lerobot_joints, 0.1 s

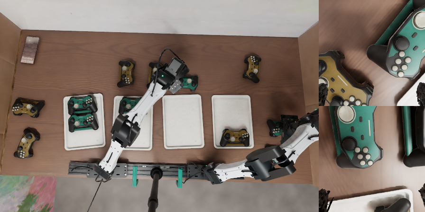R joints -56 115 98 -69 5 39, 207 -597 131, -4 -11 -99, -99 10 3, 91. L joints -35 137 126 -57 -2 17, 466 -60 115, 34 -18 -92, -76 -64 -16, 92. Camera 142 8 1147, 17 -1 -99, 2 -100 1
{"right_j1.pos": -55.8, "right_j2.pos": 115.0, "right_j3.pos": 98.3, "right_j4.pos": -68.7, "right_j5.pos": 4.6, "right_j6.pos": 38.8, "right_grip.pos": 99, "left_j1.pos": -35.2, "left_j2.pos": 136.8, "left_j3.pos": 126.0, "left_j4.pos": -56.7, "left_j5.pos": -1.6, "left_j6.pos": 17.0, "left_grip.pos": 100}

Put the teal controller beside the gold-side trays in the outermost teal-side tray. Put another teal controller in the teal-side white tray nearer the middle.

{"right_j1.pos": -58.4, "right_j2.pos": 119.5, "right_j3.pos": 104.5, "right_j4.pos": -68.5, "right_j5.pos": 0.7, "right_j6.pos": 35.5, "right_grip.pos": 100, "left_j1.pos": -35.5, "left_j2.pos": 137.0, "left_j3.pos": 127.9, "left_j4.pos": -55.7, "left_j5.pos": 5.1, "left_j6.pos": 31.0, "left_grip.pos": 100}
